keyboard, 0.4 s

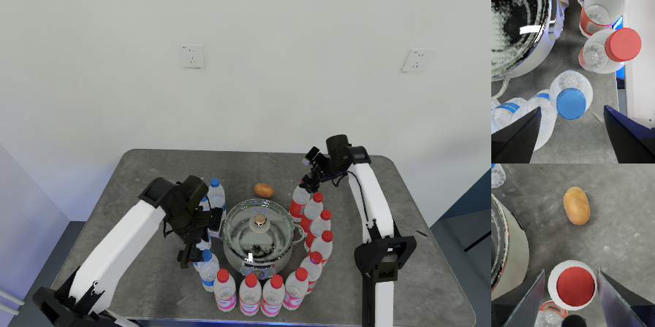R 212 667 573, -44 83 34, 60 0 80, 43. L -107 641 310, 25 97 -4, -12 -1 -99, 53. Camera 890, 1 71 70, 100 -1 0

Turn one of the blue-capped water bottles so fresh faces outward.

R> r17 w1 i1 j1
